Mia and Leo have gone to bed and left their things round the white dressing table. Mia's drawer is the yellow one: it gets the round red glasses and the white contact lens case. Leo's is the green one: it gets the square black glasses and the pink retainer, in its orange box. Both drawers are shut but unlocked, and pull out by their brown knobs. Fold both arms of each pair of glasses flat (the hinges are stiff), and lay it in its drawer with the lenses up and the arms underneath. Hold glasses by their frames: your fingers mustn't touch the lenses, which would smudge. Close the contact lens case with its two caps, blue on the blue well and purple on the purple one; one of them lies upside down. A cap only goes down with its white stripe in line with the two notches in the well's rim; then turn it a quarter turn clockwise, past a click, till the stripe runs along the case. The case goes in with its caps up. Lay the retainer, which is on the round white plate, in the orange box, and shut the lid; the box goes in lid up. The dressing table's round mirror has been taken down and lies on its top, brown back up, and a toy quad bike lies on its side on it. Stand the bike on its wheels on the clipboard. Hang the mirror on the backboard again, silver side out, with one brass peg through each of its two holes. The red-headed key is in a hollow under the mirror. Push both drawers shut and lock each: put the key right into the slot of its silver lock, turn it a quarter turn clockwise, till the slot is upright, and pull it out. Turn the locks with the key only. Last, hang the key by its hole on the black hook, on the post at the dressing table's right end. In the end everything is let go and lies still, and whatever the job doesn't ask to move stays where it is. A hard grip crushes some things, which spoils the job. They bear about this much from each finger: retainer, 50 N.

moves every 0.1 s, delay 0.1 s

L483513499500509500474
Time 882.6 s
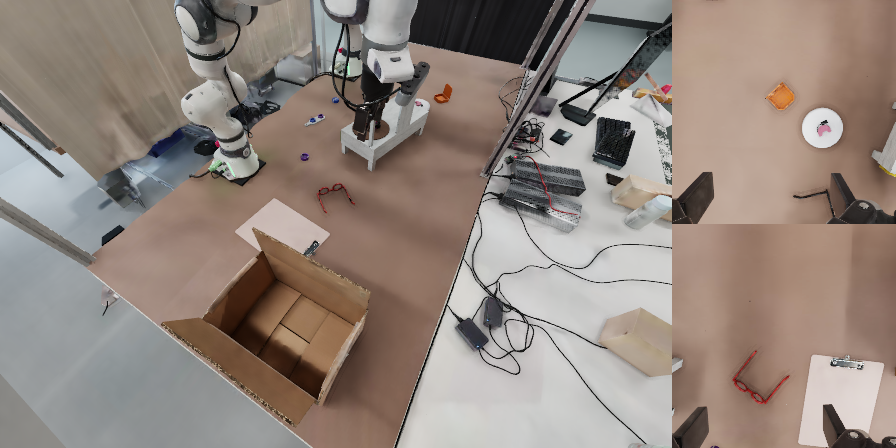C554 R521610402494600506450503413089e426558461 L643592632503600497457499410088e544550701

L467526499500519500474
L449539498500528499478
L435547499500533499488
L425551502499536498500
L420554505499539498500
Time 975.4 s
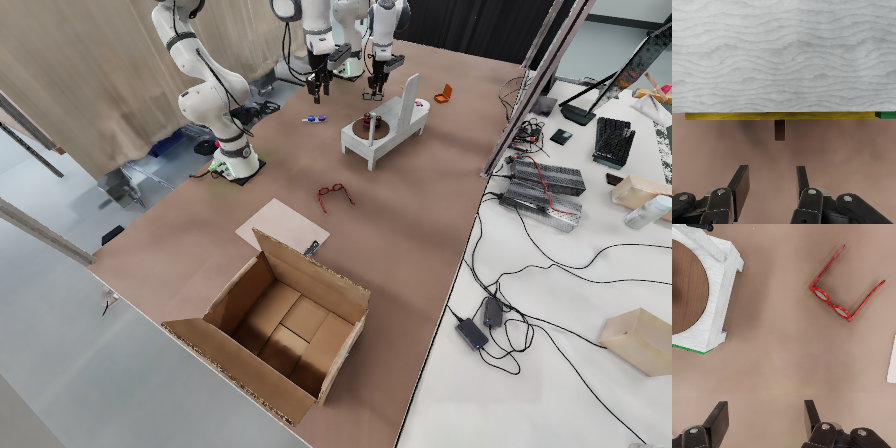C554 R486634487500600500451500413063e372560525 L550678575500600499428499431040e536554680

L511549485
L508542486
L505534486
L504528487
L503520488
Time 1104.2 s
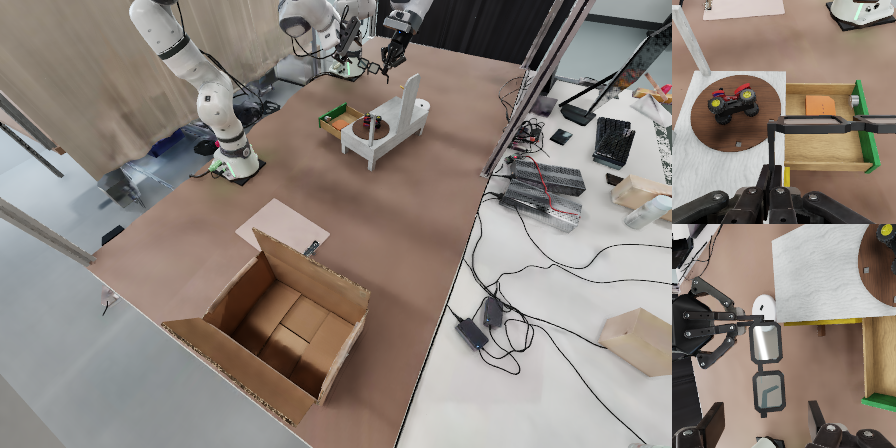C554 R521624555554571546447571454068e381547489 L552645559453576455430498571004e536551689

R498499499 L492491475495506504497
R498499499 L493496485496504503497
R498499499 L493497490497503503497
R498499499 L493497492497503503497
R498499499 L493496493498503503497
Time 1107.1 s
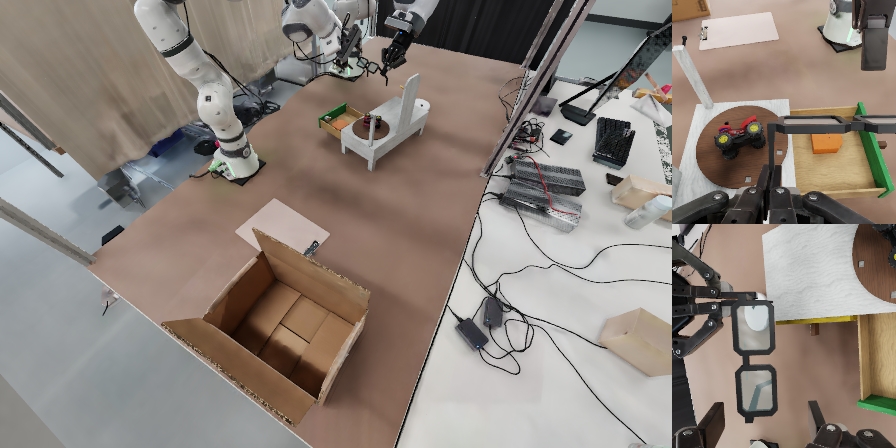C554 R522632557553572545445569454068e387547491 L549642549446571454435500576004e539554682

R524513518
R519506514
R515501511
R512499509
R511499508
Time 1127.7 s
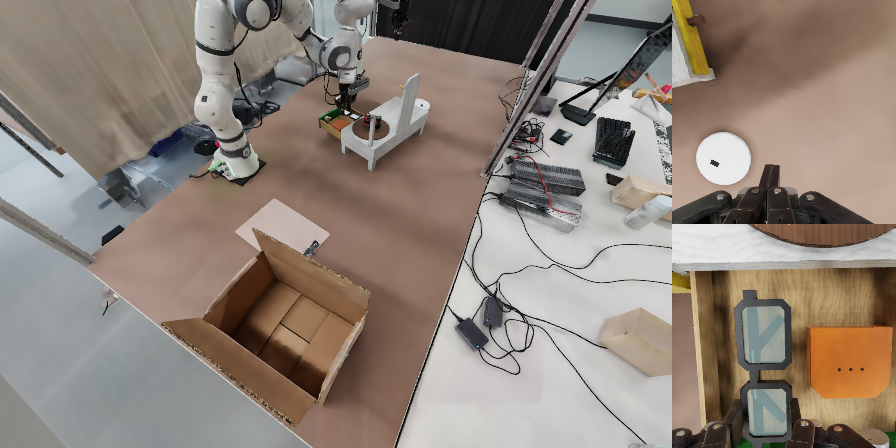C554 R511693559498600499428498431040e435560496 L575637628500600501449499586001e511549727

R502515504
R502510504
R502506504
R502504504
R502504504
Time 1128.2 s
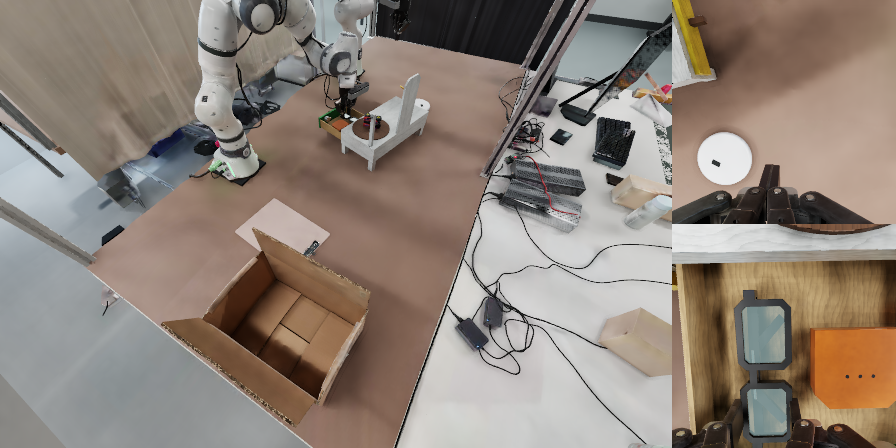C554 R511697559498600499428498431040e437562496 L575637627500600501449499586001e511549727

R502504504
R501505503
R499504501
R499503500
R499502499
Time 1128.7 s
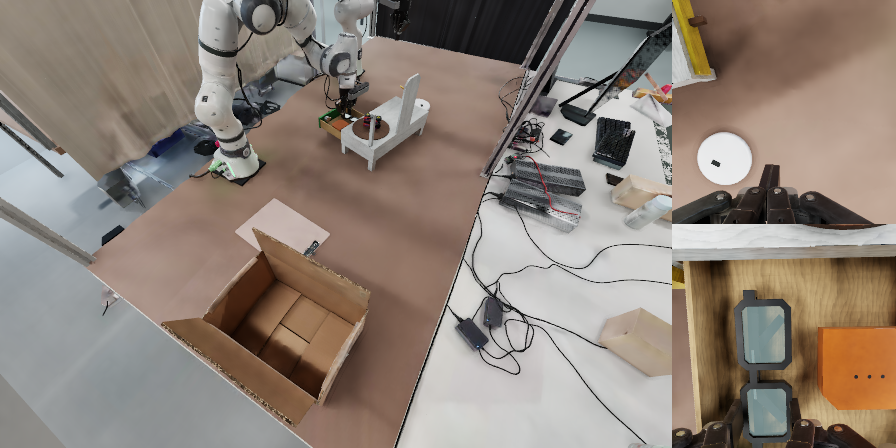C554 R511698560500600500428500431040e438563496 L575637627500600501449499586001e511549727

R498502499
R498502499
R498502499
R498502499
R498502499
R498502499
R498502499
R498502499
R498501499500500500514
R498501499500500500511
R498501499500500500511
R499501499500500501505
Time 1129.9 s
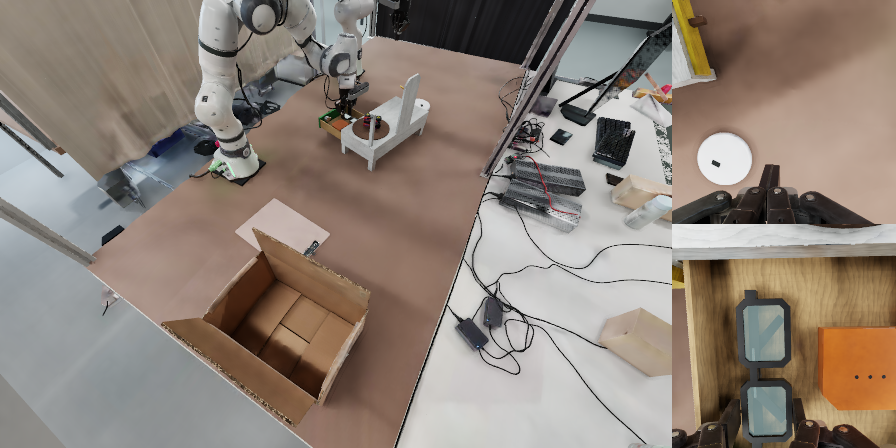C554 R511698560500600500428500430048e438563496 L575637627500600501449499586001e511549727

hold
R502498500
R502497500
R502497500
R502497500
R502498500
R501498500
R500487500
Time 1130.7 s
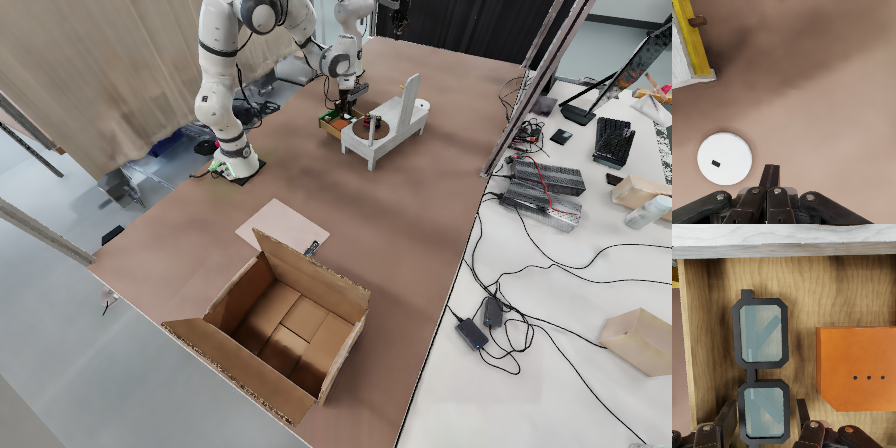C554 R511699560500600500428500431051e438563496 L575637627500600501449499586001e511549727

R499476500
R498465500
R495457500
R488451501499499500490
R481449502499499500490
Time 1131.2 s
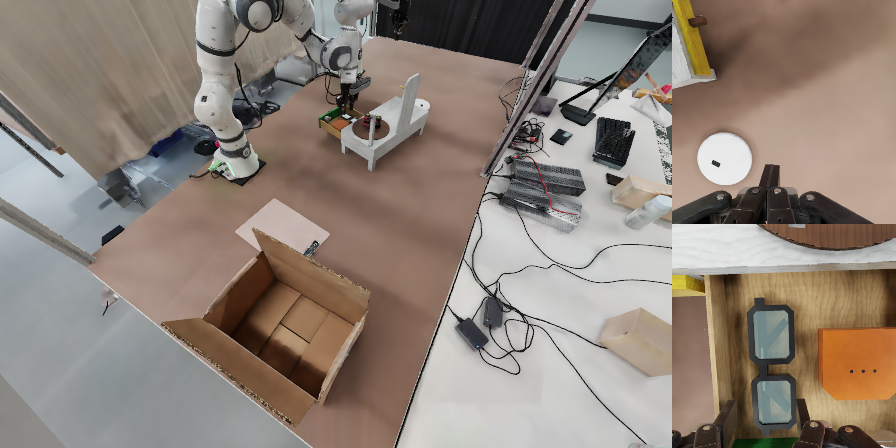C554 R513690560500600501427501431050e434560496 L575637627500600501449499586001e511549727

R460455508499499501492
R441463512
R432487512
R431507508
R447521501
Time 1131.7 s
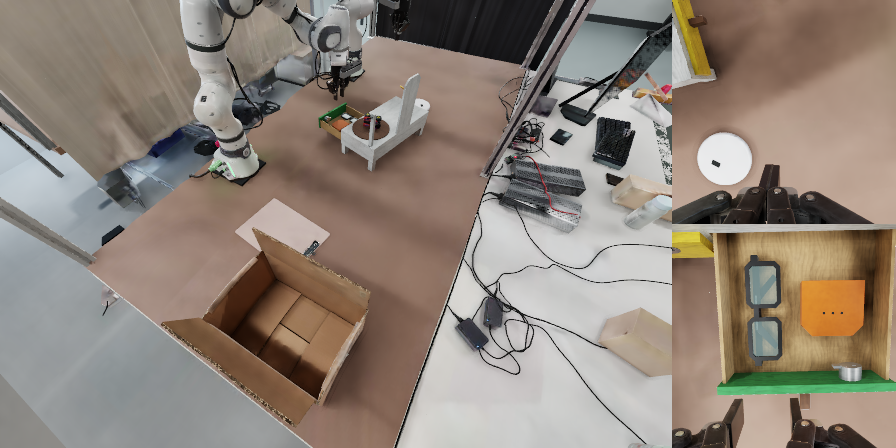C554 R499677567499600501428500430041e422554496 L575637627500600501449499586001e511549727

R463528499
R480521497
R491512496
R496505498
R498502500
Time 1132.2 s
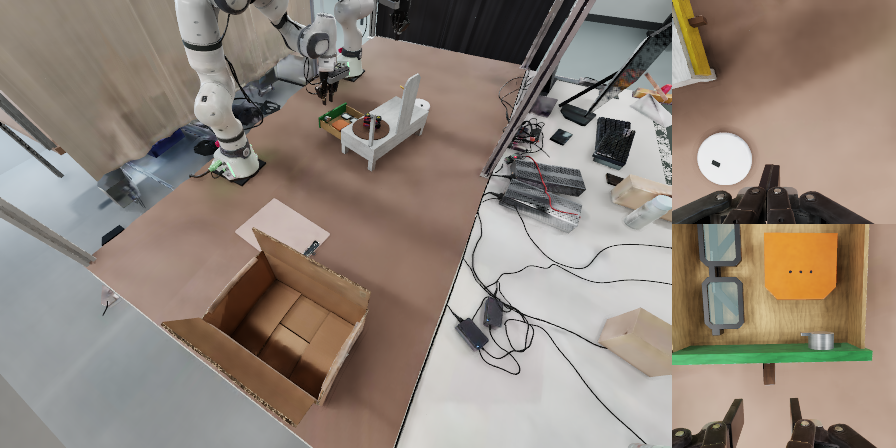C554 R488684568498600499429498430041e418552498 L575637627500600501449499586001e511549727

R499502500
R499502499
R498502499
R498501498
R499500498
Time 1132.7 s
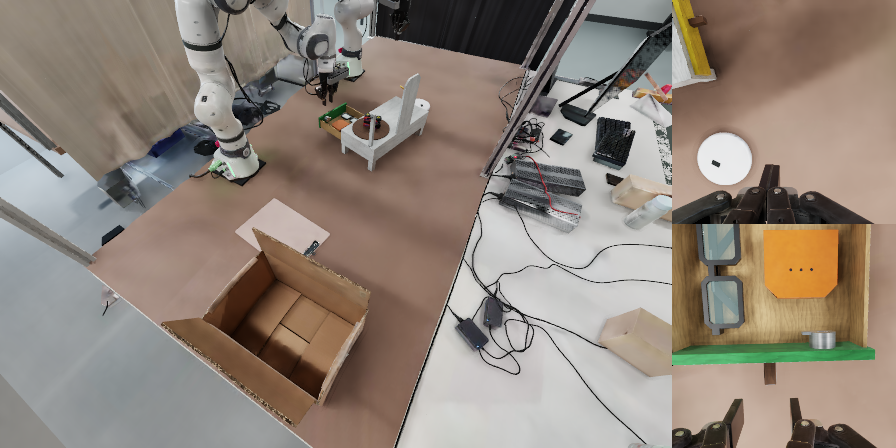C554 R488685568499600500428499431041e418552498 L575637627500600501449499586001e511549727

R499498499
R500497499
R500497499
hold
hold
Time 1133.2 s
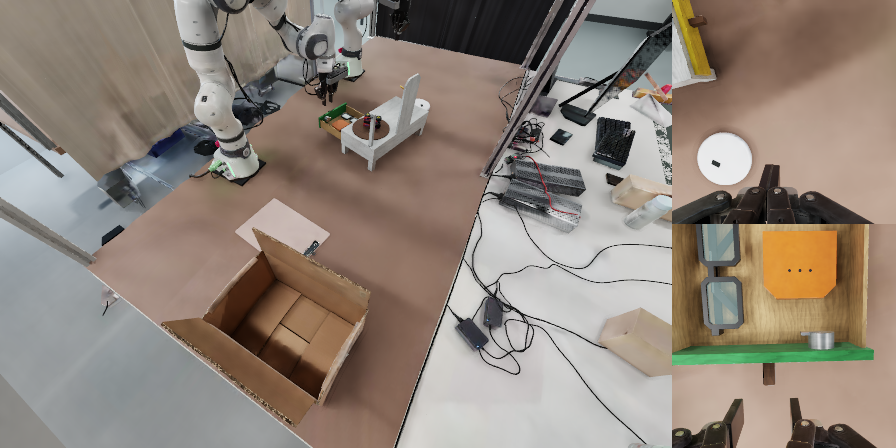C554 R488684568500600500428500431041e417552498 L575637627500600501449499586001e511549727

hold
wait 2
R500517500
R501533499
R502538500
R503538501
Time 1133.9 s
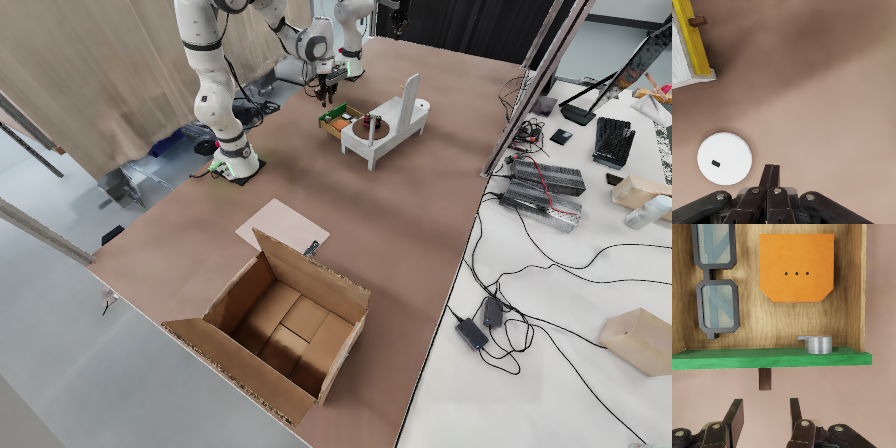C554 R487687566501600498428500430041e418553498 L575637627500600501449499586001e511549727

R507529500
R510521499
R518513492
R525508485
R536506474
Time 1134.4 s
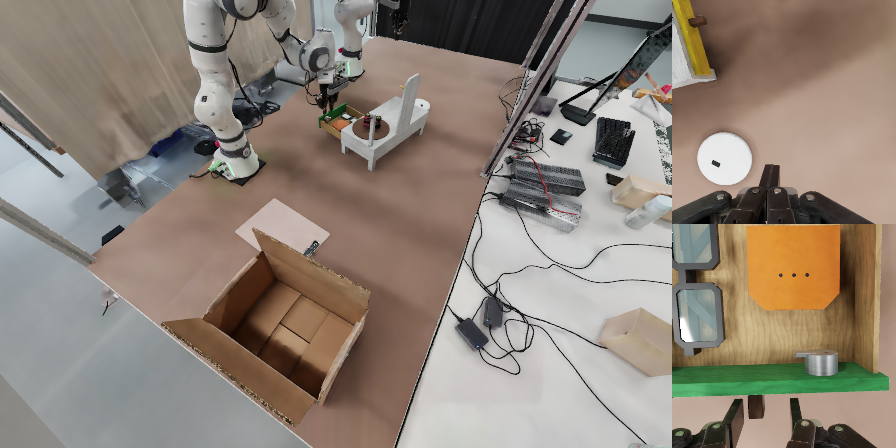C554 R489695564500600499428499431041e425555497 L575637627500600501449499586001e511549727

R545505466
R552505460
R555506458
R554506459501498501500
R552507461501497502500
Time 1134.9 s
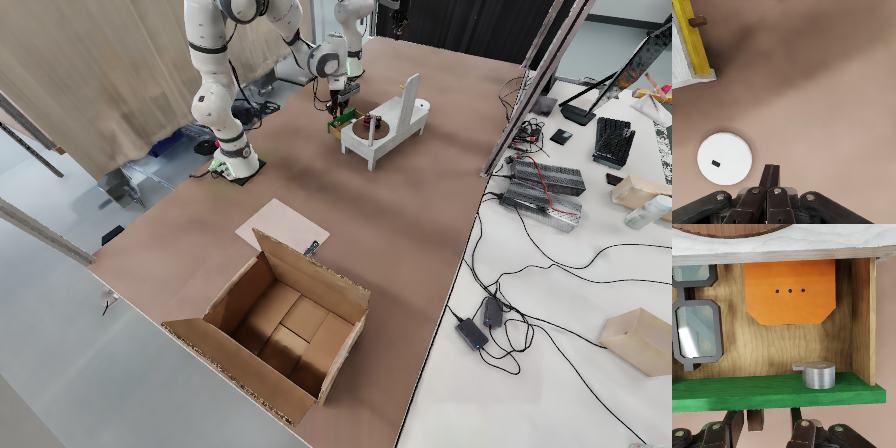C554 R503695549501600499427500432041e428556493 L575637627500600501449499586001e511549727

R543506469501497502500
R536507475501497502500
R528506482500498503500
R523506486500498503500
R517506492500498503500
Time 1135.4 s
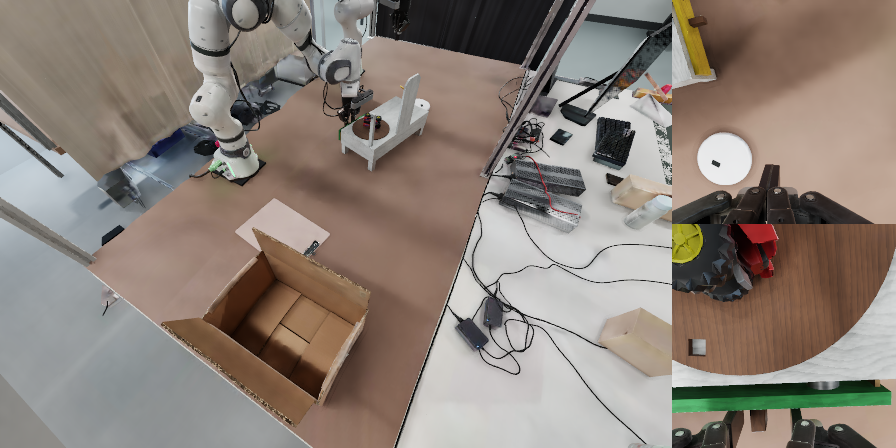C554 R515695537502600500427502432041e432558488 L575637627500600501449499586001e511549727

R512506495500497502500
R509506497499497502500
R507506498499498502500
R507506498499498503500
R507506498500498503500
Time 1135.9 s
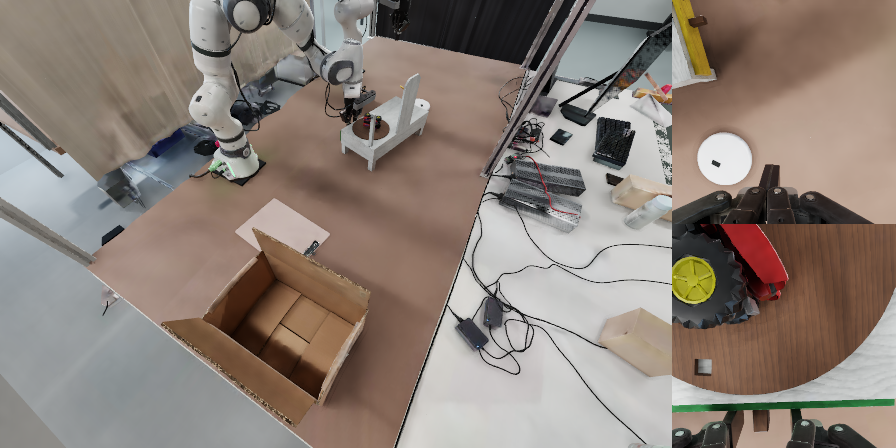C554 R517695536502600500427502431041e433558488 L575637627500600501449499586001e511549727

R507506499
R505505500
R504503499
R503501498
R502499498
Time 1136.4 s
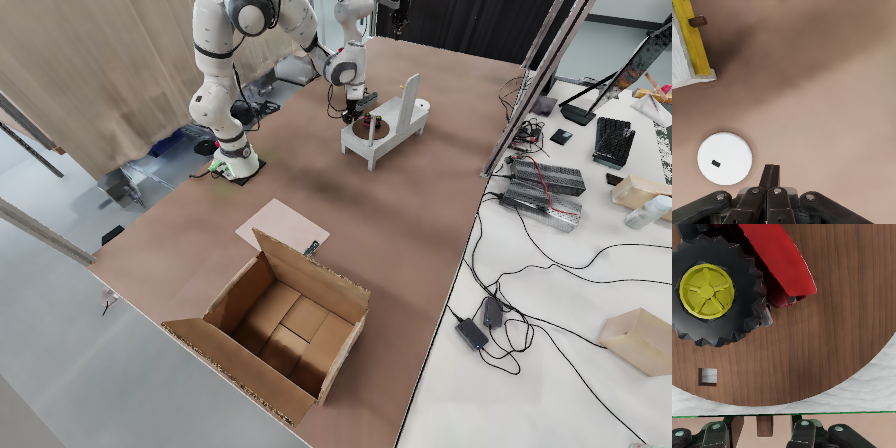C554 R518697536499600500428499430041e436560487 L575637627500600501449499586001e511549727

R502498497
R502498497
R502498497
R502498497
R502498497
R502498497
R502498497
R502498497
R496494503
R490489509
R488481511
R486474512
R483458513
R480445513
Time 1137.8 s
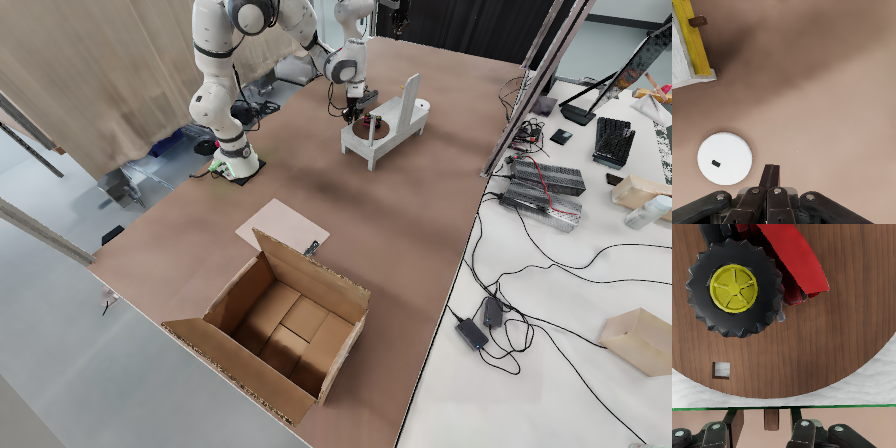C554 R519694537500600500429500430041e434559488 L575637627500600501449499586001e511549727

R479443511
R479446508
R482458502501494500540
R485469497503487501540
R489473493506479501540
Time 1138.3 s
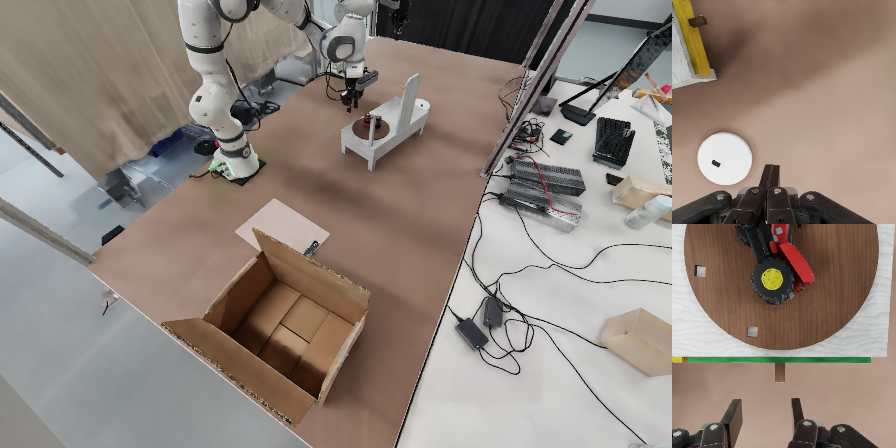C554 R518677540501600500430501429043e424554490 L575637627500600501449499586001e511549727

R492473490509473501536
R494470488510468500526
R496468488511465498517
R498469489511464495508
R498471490511464493500
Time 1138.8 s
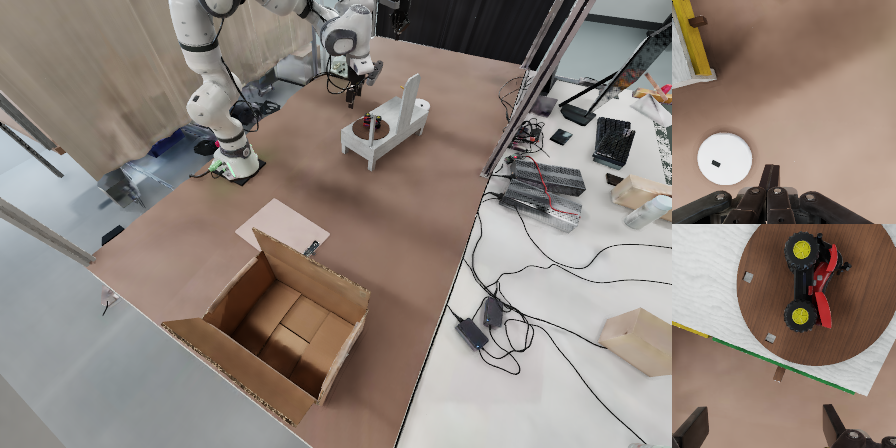C554 R520666535499599513464512408088e418551489 L575637627500600501449499586001e511549727

R499475489510465491500
R500479488510465489500
R502484486509466487500
R503488484509466485500
R504495482508467483500
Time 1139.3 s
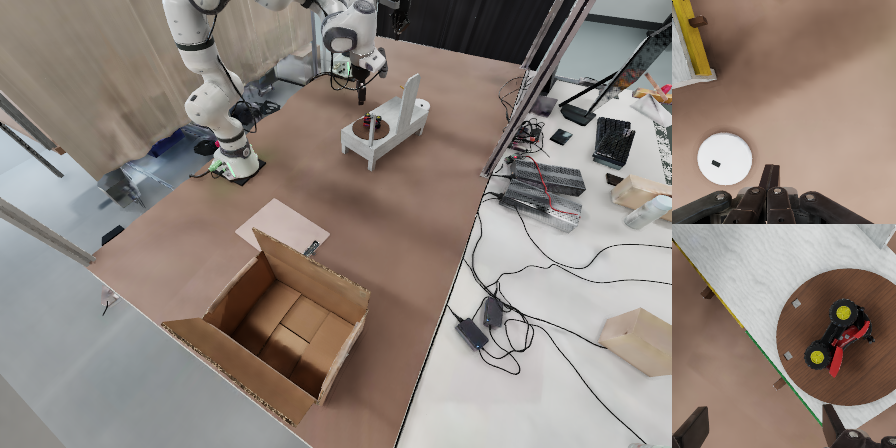C554 R525657530503597526507525404088e413550488 L575637627500600501449499586001e511549727

R505499481507468481500
R506506479506469478500
R506510477504470476500
R506515476502472475500
R506517475501473474500
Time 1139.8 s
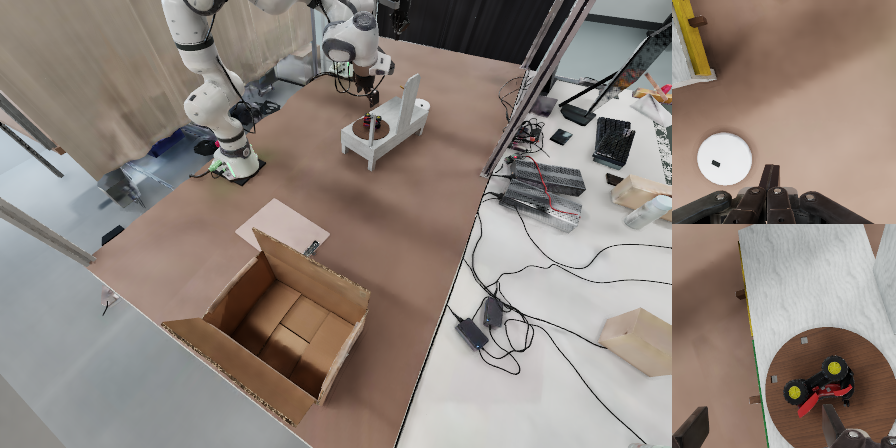C554 R532656521513591541559526423088e413550486 L575637627500600501449499586001e511549727

R504517477500477476500
R503518479499481479500
R502516483498486483500
R500515486498489486500
R498512492498494491500
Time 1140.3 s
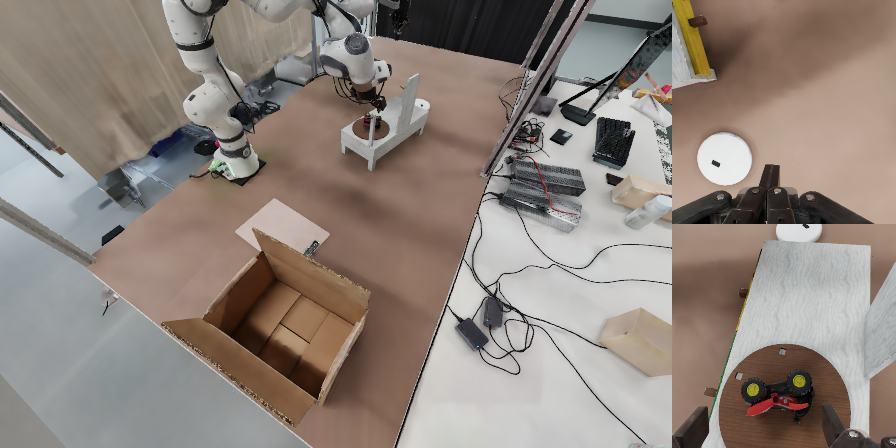C554 R536659513524585547584507445088e414550484 L575637627500600501449499586001e511549727

R495510495498498495500
R494508498499501497500
R493507499
R492507499499503499500
R492507499499503499500
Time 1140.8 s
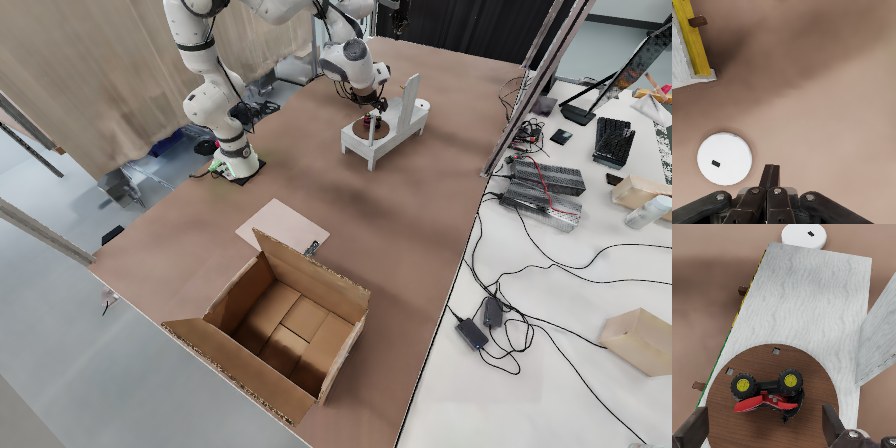C554 R537661512526584548587501450088e415550483 L575637627500600501449499586001e511549727

R492505500
R493502501
R495499500
R497496499
R498496499
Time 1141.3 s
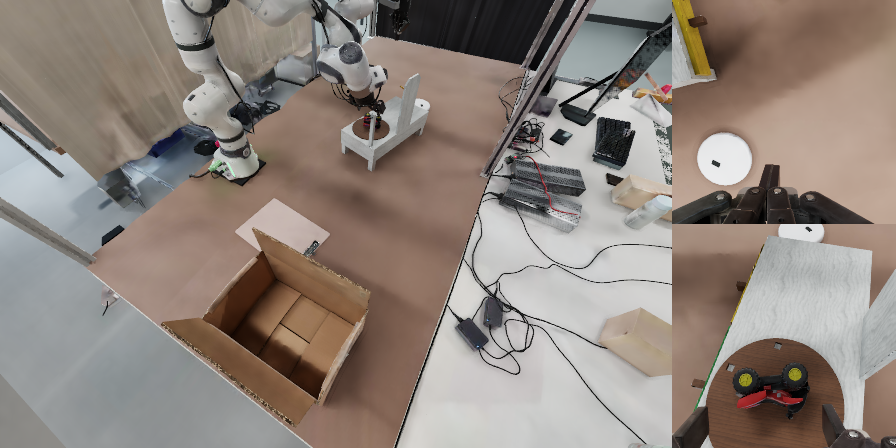C554 R535663512528584547586500448088e414550484 L575637627500600501449499586001e511549727

R499498499
R500499500
hold
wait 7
R505513507500496501500
R510526512500493501500
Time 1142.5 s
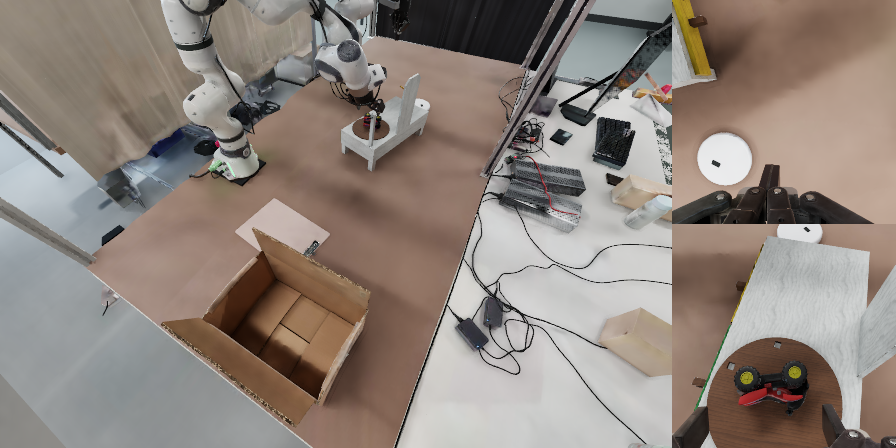C554 R535662511529584546585500448088e413550484 L575637627500600501449499586001e511549727

R513534513500491501500
R517537511500492500500
R518534508500494499500
R517530506499496499500
R514520504499497498500
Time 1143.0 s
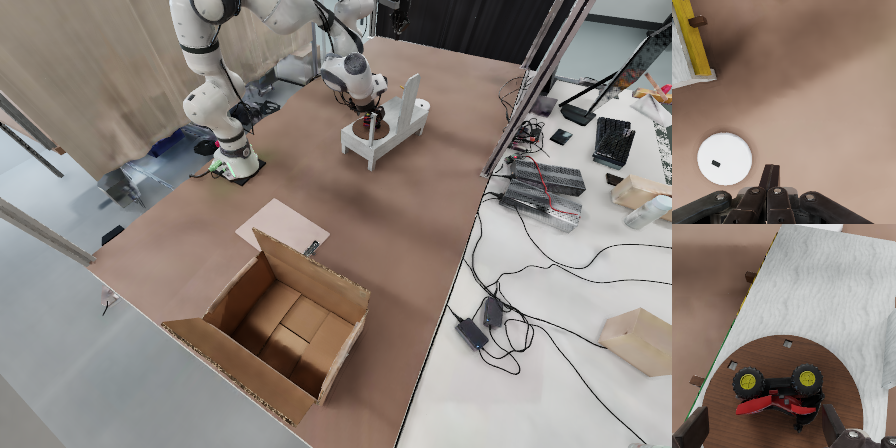C554 R535672515523584550589502454088e421552481 L575637627500600501449499586001e511549727

R512511503498498498500
R511505502498499498500
R510502501498499498500
R509501501
R508502500
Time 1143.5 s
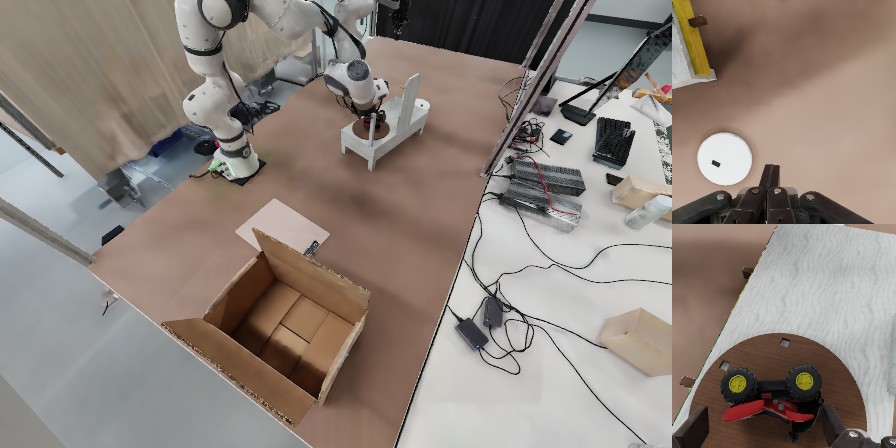C554 R537676516523583550589502455088e425554479 L575637627500600501449499586001e511549727

R506503501
R504503500
R502503499
R501501498
R500500498
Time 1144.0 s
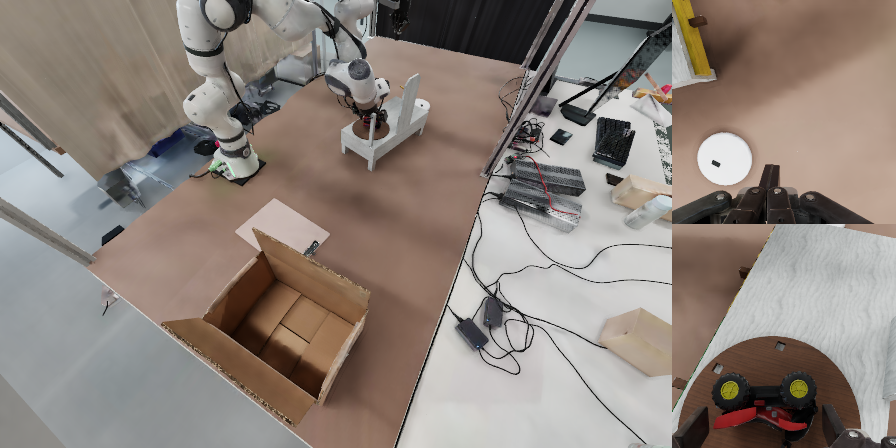C554 R539676516524584549590500456088e426555479 L575637627500600501449499586001e511549727

hold
hold
hold
hold
R500500503
R501500505
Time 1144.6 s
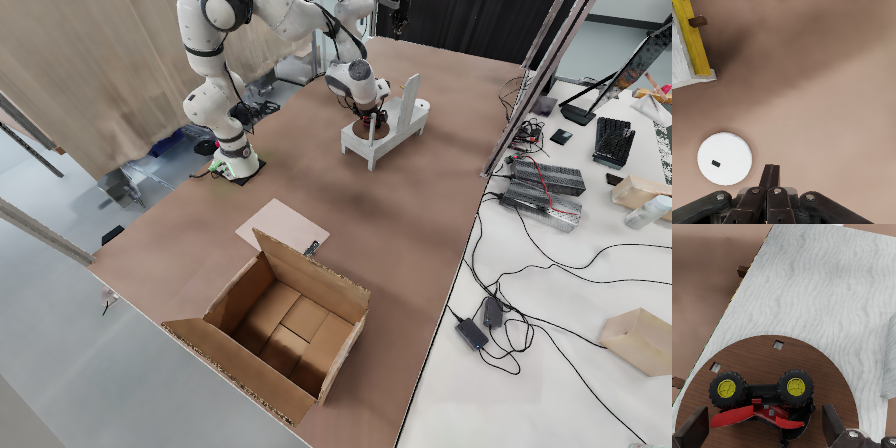C554 R539676516524584549590500456088e427555479 L575637627500600501449499586001e511549727

R502501507
R504502508
R505503508
R505504509
R505504506
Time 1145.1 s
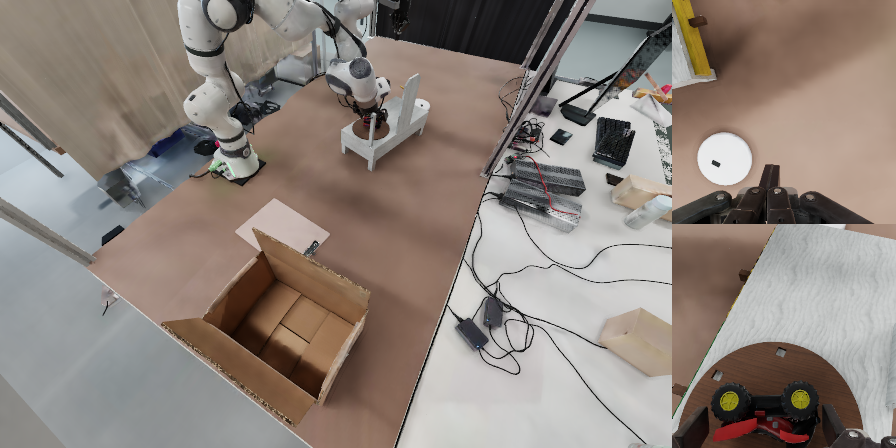C554 R539676518523584549590501456088e427555479 L575637627500600501449499586001e511549727

R504503504
R503502502
R502501501
R502501500500500500460
R501501500500500500460
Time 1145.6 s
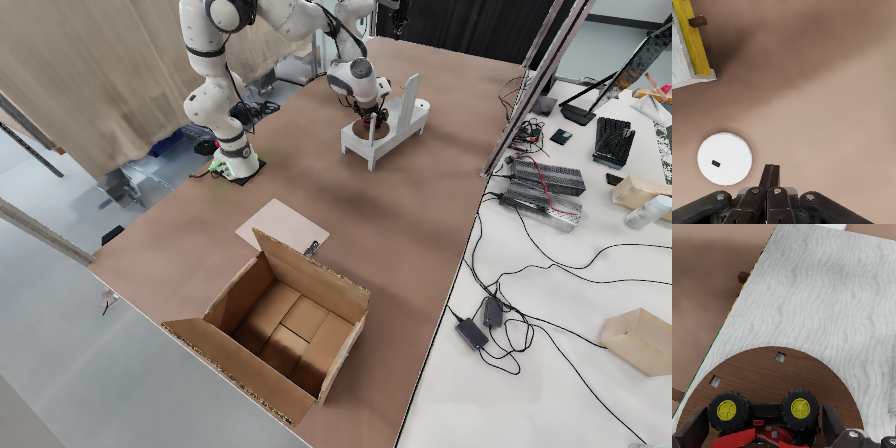C554 R540677520523584549590501456087e428556479 L575637627500600501449499586001e511549727

R501501501500500500460
R500501501500500500460
R500501501500500500460
R500501501500500500460
hold
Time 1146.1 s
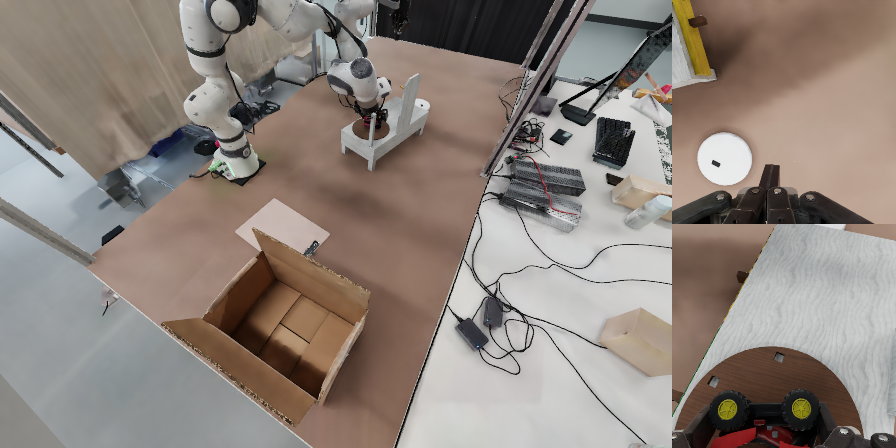C554 R541677520523584549590500456080e428556479 L575637627500600501449499586001e511549727

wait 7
R499493499
R498485499
R495472495
R493460491
R482454488499501502490
R472453486497501504490
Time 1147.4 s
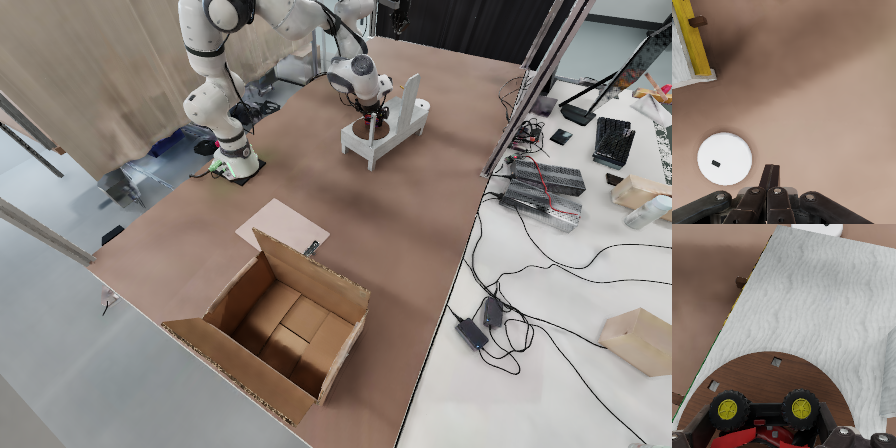C554 R541673519524584549590501456080e426555479 L575637627500600501449499586001e511549727

R454457487493503507490
R437462487489504510490
R418463485485506513490
R405462482483508515490
R399462472481509516490
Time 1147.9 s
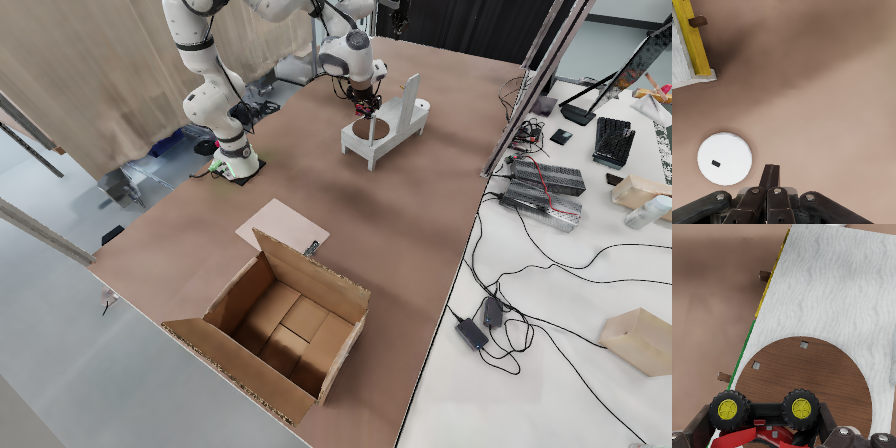C554 R528661517515590541588507453080e411550486 L575637627500600501449499586001e511549727

R398464464480510516490
R401469453479511516490
R405474445480511516490
R410479438481511515490
R415482435483511515490
